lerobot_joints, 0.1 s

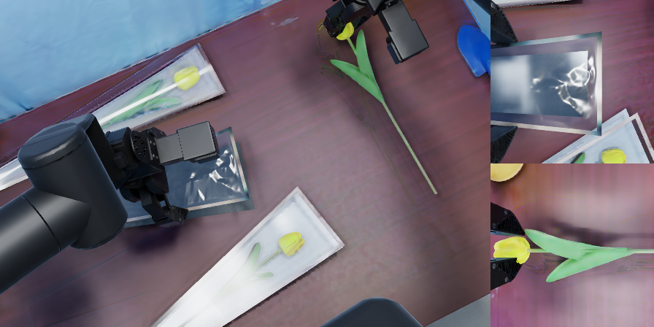R joints -79 -37 87 -46 72 -69 23, 534 -326 66, 11 -1 -99, -3 100 -1, 28. L joints -82 30 -105 -102 33 47 -40, 410 28 66, -5 -28 -96, -98 21 -1, 96. Camera 162 28 1090, 22 -10 -97, -43 -90 0
{"right_j1.pos": -78.8, "right_j2.pos": -37.2, "right_j3.pos": 87.0, "right_j4.pos": -45.9, "right_j5.pos": 71.5, "right_j6.pos": -68.9, "right_j7.pos": 22.9, "right_grip.pos": 25, "left_j1.pos": -82.0, "left_j2.pos": 30.4, "left_j3.pos": -104.6, "left_j4.pos": -102.0, "left_j5.pos": 32.5, "left_j6.pos": 47.3, "left_j7.pos": -40.5, "left_grip.pos": 89}

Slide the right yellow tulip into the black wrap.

{"right_j1.pos": -73.1, "right_j2.pos": -43.0, "right_j3.pos": 80.7, "right_j4.pos": -51.9, "right_j5.pos": 55.1, "right_j6.pos": -63.7, "right_j7.pos": 42.1, "right_grip.pos": 19, "left_j1.pos": -82.0, "left_j2.pos": 30.4, "left_j3.pos": -104.6, "left_j4.pos": -102.0, "left_j5.pos": 32.5, "left_j6.pos": 47.3, "left_j7.pos": -40.5, "left_grip.pos": 78}
